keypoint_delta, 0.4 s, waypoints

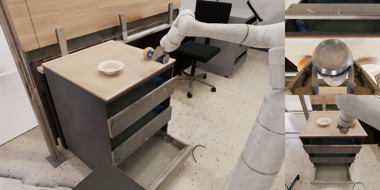R 93 440 1043, -43 82 38, -65 1 -76, 67. Camera 1313, 0 56 83, 100 0 0

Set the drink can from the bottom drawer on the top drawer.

R437529549472501467525500529
